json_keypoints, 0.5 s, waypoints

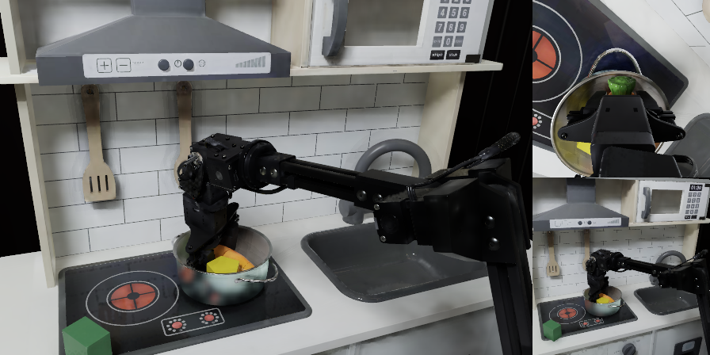R 398 112 32, 24 -12 -96, 54 -81 24, 34. Camera -99 289 356, 83 -41 -38, -42 -90 4
{"arm": {"points": [368.9, 126.8, 147.2, 383.2, 133.9, 25.2, 412.1, 90.5, 37.9]}}

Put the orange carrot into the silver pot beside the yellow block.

{"arm": {"points": [368.6, 128.2, 148.7, 378.9, 141.3, 25.0, 415.5, 85.5, 41.2]}}
